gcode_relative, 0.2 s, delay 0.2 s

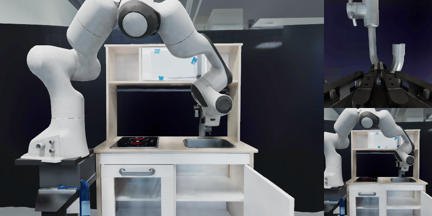R 547 358 399, -9 99 -7, -100 -8 3, 2. Camera 371 -753 437, -4 100 -3, 100 4 0

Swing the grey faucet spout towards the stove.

G91 G1 X-7.9 Y7.3 Z0.3 A-0.2 B0.1 C-0.1 S0.0
